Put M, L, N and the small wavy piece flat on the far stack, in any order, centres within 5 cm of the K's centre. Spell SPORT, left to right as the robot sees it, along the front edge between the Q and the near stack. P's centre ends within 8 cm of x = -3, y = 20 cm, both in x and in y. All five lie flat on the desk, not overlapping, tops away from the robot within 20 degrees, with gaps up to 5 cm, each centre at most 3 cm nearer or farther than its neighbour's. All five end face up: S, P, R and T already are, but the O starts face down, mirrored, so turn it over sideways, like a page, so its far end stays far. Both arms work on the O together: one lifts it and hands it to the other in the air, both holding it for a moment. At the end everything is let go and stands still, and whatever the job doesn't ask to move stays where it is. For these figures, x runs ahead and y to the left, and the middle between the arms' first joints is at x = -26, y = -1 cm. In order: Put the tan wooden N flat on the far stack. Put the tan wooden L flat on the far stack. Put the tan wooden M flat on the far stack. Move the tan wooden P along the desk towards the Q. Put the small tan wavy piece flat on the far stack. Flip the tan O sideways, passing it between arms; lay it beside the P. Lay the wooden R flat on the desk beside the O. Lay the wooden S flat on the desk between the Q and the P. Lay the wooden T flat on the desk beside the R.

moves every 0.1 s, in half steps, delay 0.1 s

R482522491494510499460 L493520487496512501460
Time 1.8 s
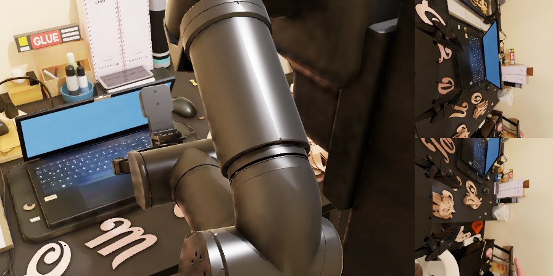C538 R571661502453555569582499557106e646594393 L474664448475558578595499531105e515593324

R464544481487520496460 L485540474494524501460
R455544476485518499460e476538515 L478544470492524502460e419488481
R453542479488518500460e480538524 L478544470492524502460e418488486
R453550479487518496460 L480546469492528502460
R451546477485518499469 L480544469492524502468
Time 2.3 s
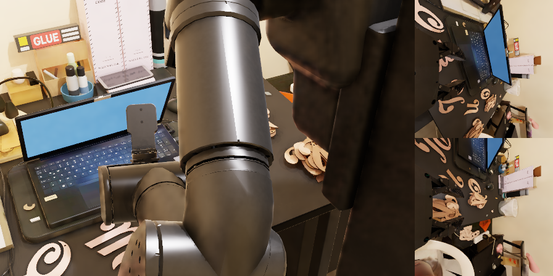C538 R563673497468565569591501541048e640601395 L471674441493562578600501508051e502592322

R451542479485520499482e454540515 L478542472492524502479
R469526488492512500493e491528528 L486526482496514501491e468500502
R462530485492510500500 L482530479494516501500
R480522492496508499500e485520517 L491520487496512501500e476500505
R471524487492508500500e486522521 L483522485496510501500
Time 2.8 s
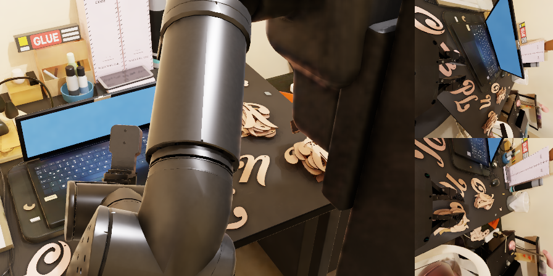C538 R555681493477571567596504529030e631609398 L467682436504566575600502493031e492591322

R487512498498504498500e501516524 L495510493498506500500e486500503
R469526488492510500500 L484528483494514501500
R482522489493510497500e483518518 L491520487496514501500e475502507
R482510493e505514526 L490512492e489502504
R479520496496508499500 L491520487498512502500
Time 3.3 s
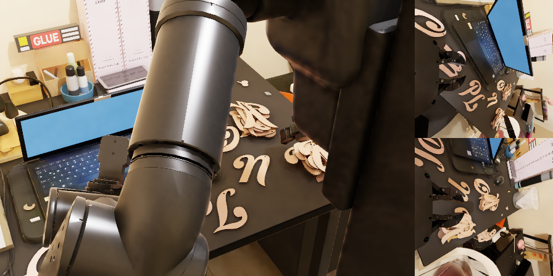C538 R552685491483574565598503522030e627613402 L466686433511568573599501484031e486591324

R478522492494508499500e481518518 L489522486498512502500e477502509
R471522487494510499500e482518522 L486526482494512501500
R489512498e499514525 L496514493496508501500e483502505
R469528486492510500500 L489526484496516501500
R480522492494508499500e479516518 L493520487498514500500e480504510
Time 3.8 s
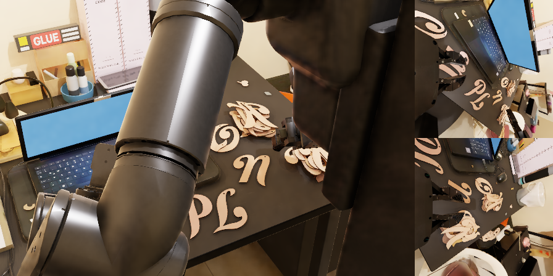C538 R548691489491578562599501513030e624617407 L465691430519569570596501473031e482592325

R482508493e501512526 L488512490496504503500e491502504
R483518495496508499500 L493518487496512501500
R480520492496508499500e482514522 L493518487496512501500e482504510
R471524487492510500500e474516525 L484526483496514503500
R474526491493510497500 L489526478496516501500
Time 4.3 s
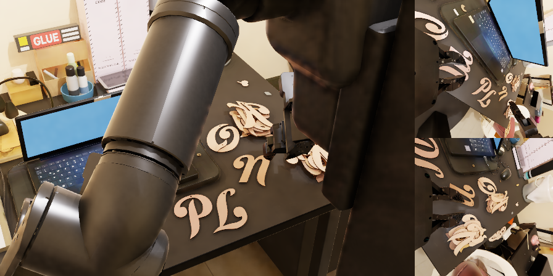C538 R544696486496581558600501505030e619620411 L462695427525571566593501464031e477593328

R465524487494508499500 L482530473494514501500
R473520487496506499500e479512527 L486524478496512503500
R480516492498506498500e491514536 L488520482496510503500
R483512497500502498500 L491516483496508501500
R483510495498502500500 L491512487498508500500
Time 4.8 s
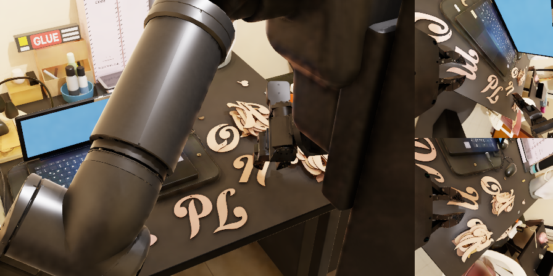C538 R538701484500583555600500499030e614623416 L459700422530573561589500455031e473594331

R486510492498504500500 L492512489498508500500
R487510494498504500500e499510537 L494512489498506500500
R489510494498504498500e503512548 L494512489498506500500
R488506502 L496512489498506500500
R489502498 L495506495
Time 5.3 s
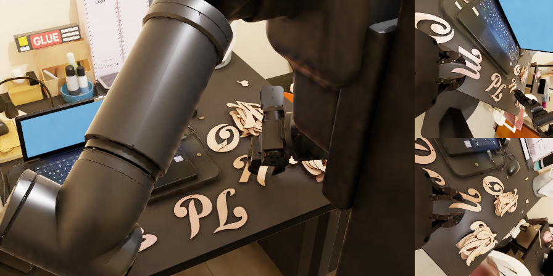C538 R535703482502584553600500496030e612624421 L458702419533574559587500451031e471595333

R496502499 L499504496
hold
hold
hold
hold
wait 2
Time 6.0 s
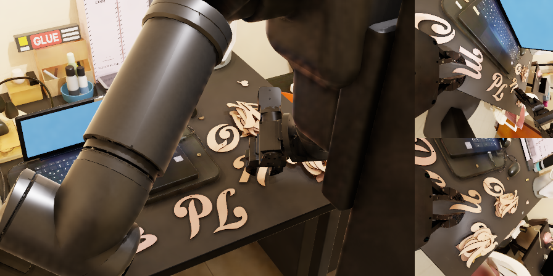C538 R535703482502584553600500496030e612625422 L457703419534574558587500450031e470595333

hold
R498504502498502500500
R497510505
R497510507e502506530
R499510506e507506535
R499506506
R500506500
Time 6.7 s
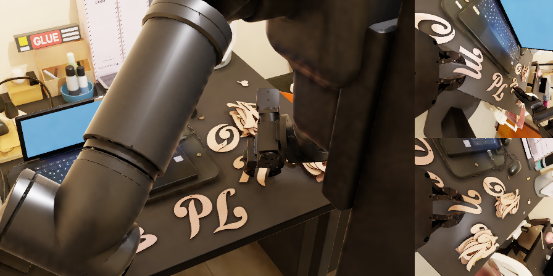C538 R534705483502585553600500495030e612626426 L457703419534574558587500450031e470595333

R502508498
R502508500e507502525
R500506500e508504531
R501506504
R500506500
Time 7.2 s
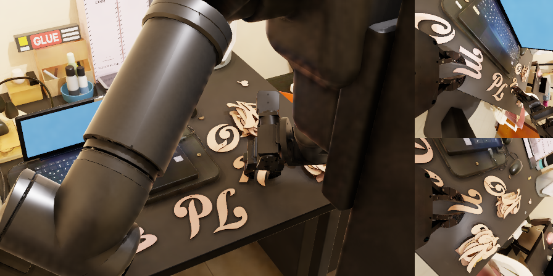C538 R534707483503585553600500495030e612626430 L457703419534574558587500450031e470595333

R502508500
R500500500
R500500500
hold
hold
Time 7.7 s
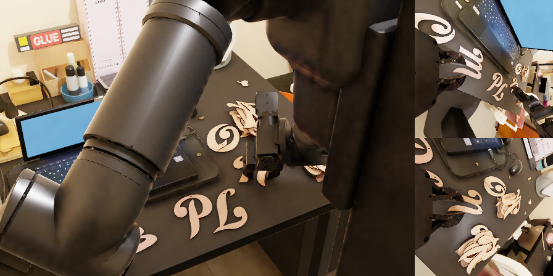C538 R534707483502585553600500495030e612626430 L457703419534574558587500450031e470595333

R502500500500500500470
R502500500500500500470
R502502500500500500478
R502502500500500500483
R502500500500500500483
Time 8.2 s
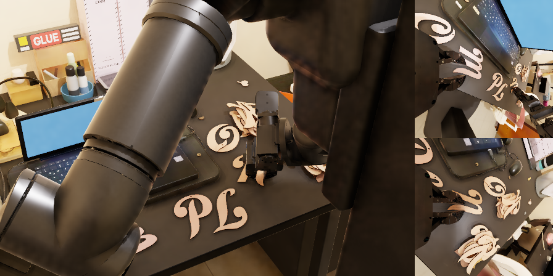C538 R534707483502585553600500495018e612626430 L457703419534574558587500450031e470595333

R502500500500500500483
R500466500
R500432498
R494446501
R496480499
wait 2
